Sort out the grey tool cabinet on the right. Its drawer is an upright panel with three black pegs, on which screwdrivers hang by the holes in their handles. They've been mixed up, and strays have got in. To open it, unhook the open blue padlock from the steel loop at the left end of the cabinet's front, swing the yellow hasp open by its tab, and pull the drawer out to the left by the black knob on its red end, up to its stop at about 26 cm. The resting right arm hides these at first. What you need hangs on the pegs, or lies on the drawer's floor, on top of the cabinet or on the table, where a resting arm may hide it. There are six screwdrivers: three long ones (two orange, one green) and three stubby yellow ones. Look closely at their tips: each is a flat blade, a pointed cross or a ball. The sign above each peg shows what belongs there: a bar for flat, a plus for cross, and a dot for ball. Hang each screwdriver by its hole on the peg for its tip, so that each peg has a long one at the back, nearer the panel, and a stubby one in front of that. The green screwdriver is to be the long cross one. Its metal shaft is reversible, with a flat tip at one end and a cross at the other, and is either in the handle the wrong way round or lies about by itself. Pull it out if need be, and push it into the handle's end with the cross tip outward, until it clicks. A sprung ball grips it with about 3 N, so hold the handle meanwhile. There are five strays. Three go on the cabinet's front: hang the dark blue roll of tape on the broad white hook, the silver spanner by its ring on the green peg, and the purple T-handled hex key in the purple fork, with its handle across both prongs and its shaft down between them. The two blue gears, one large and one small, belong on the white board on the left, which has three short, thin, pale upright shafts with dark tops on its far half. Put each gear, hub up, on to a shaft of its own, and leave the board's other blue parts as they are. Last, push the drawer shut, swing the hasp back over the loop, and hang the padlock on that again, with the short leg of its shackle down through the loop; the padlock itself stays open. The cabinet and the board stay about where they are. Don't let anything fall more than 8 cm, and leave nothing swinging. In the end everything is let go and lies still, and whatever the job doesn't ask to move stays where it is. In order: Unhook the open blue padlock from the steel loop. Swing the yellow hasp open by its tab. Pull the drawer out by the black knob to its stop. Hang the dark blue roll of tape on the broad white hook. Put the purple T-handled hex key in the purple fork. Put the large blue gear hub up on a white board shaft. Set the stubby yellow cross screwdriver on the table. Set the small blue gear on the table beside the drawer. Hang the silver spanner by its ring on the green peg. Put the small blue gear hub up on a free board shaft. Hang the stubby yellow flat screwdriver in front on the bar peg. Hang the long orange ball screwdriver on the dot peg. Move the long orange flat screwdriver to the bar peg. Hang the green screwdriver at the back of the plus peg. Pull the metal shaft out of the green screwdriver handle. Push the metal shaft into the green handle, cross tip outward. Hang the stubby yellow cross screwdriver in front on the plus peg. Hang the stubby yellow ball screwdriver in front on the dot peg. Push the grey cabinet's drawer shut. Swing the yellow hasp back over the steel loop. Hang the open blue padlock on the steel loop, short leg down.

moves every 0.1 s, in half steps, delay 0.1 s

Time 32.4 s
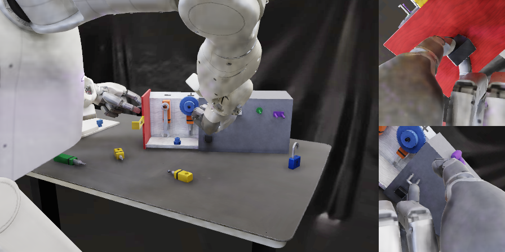C517 R513557487464499593500400499034e512489374 L458570528582555482516509598017e342508518

L474502502
L476500502
L474500504
L472500504
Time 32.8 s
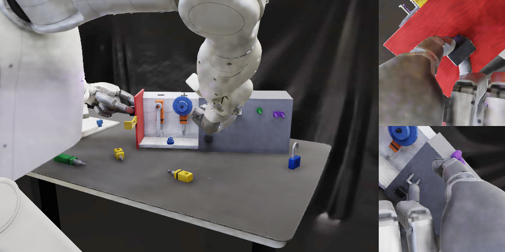C517 R513557487464499593500400499034e512489374 L454570529582555482516509598017e337509517

L472500504
L472500504e467504490
L476500502e469506488
L474500502
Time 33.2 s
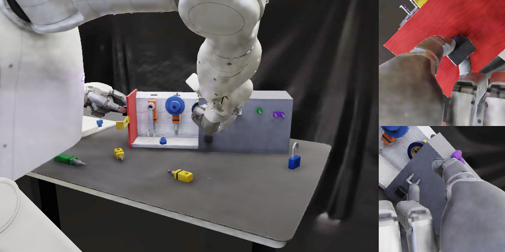C517 R513557487464499593500400499034e512489374 L448570529582555482516509598017e331508516

L472500502
L472500504
L472500504
L472500504
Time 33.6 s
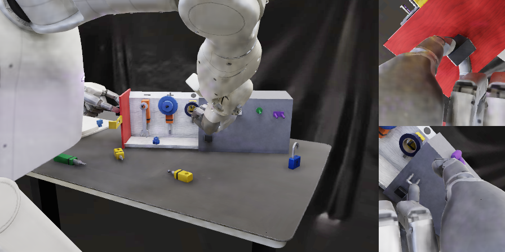C517 R513557487464499593500400499034e512489374 L441570530582555482516509598017e325507514

L472500502
L480500503
L484500503
L482500503e479504489
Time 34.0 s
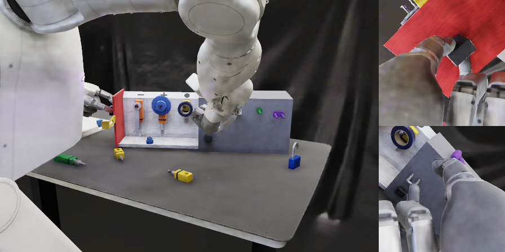C517 R513557487464499593500400499034e512489374 L437570530582555482516509598017e322506512

L488500501500500500526e485506491
L496500500500500500526
L500500500500500500513
L498500502
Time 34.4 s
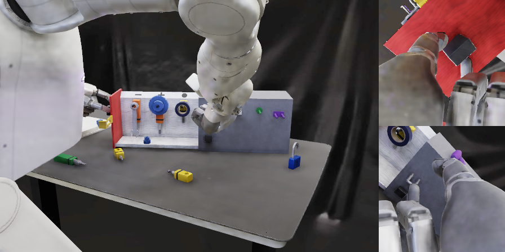C517 R513557487464499593500400499034e512489374 L435570530582555482516509598036e320507511

hold
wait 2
L490494501
L482486505
L473464508
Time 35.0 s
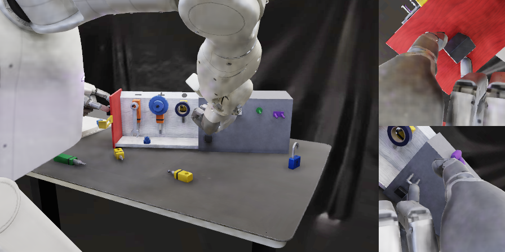C517 R513557487464499593500400499034e512489374 L434569530582555482516509598036e318505511

L467442508
L478464507
L494492504
hold
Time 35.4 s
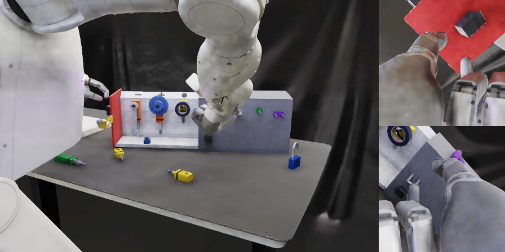C517 R513557487464499593500400499034e512488374 L429561532582555482516508598036e312501509

hold
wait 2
R491504509500502502525
R485508517500502506525
R483508521500500506511
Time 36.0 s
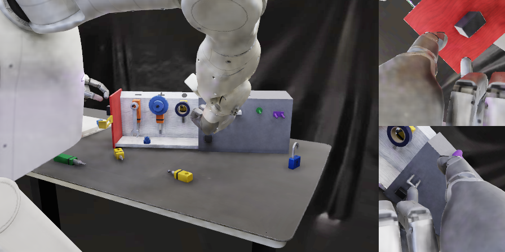C517 R511558489465499594502400500056e513487377 L429561532582555482516509598036e312501509

R485506521502500506500
R489504513
R489506513500502502500
R487506519500502504500
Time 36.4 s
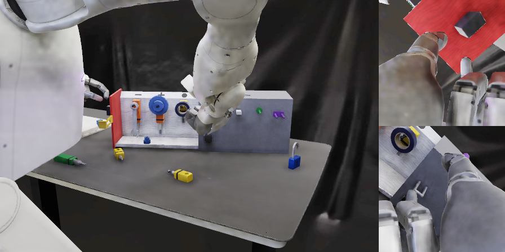C517 R509559492466497594506400499057e516483385 L429561532582555482516509598036e312501509

R483508521500500506500
R483508521500502506500
R483508519500502506500
R485506517502502506500
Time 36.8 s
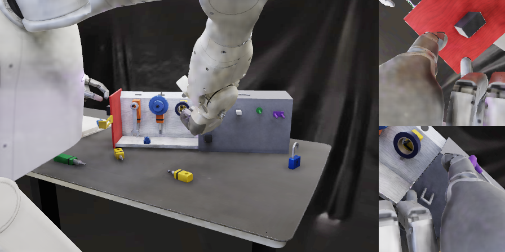C517 R505561497468496595510401500057e517482392 L429561532582555482516509598036e312501509

R485506519502502506500
R485508521500502506500
R483508521500500506500
R483508521502500506500
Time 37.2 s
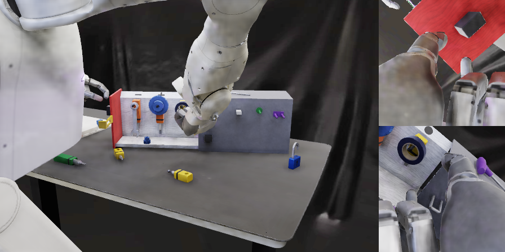C517 R502562501469494595515401499057e517483398 L429561532582555482516509598037e312501509

R485506519502502504500
R487506517500502504500
R489506515
R489504513500502504500
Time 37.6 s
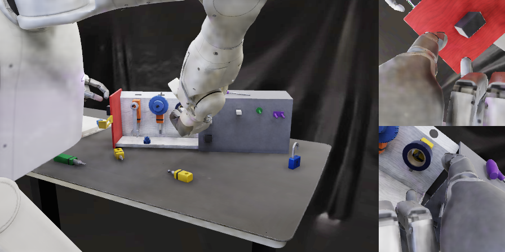C517 R499564504470493595518402499057e517483403 L429561532582555482516509598037e312501509

R489504513
R491504511502500504500
R491504509
R491504509500500504500
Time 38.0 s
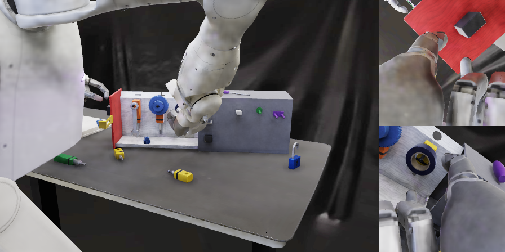C517 R497565507471492595520402498057e517484406 L429561532582555482516509598037e312501509

R493502510
R493502508
R495502508500502502500
R496502506
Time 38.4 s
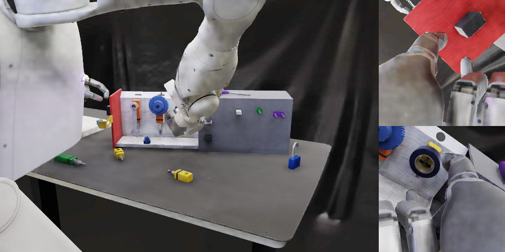C517 R495566509472492596523403498057e517485409 L429561532582555482516509598037e312501509

R496502506
R496500506
R496500506500500502500
R496502506
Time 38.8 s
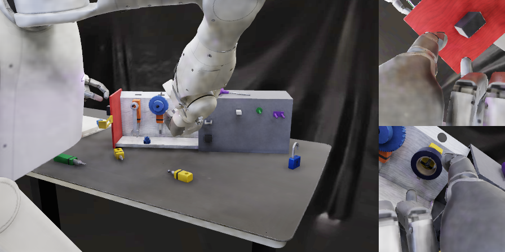C517 R495566510472492596523403498057e517485410 L429561532582555482516509598037e312501509

R496502506502500502500
R496502506
R496502506500502502500
R496500506
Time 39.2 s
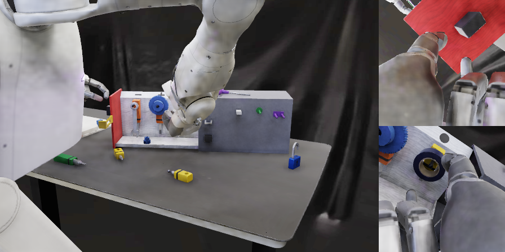C517 R494566511472491596524403498057e517486411 L429561532582555482516509598037e312501509

R496502506
R496502504500500502500
hold
hold
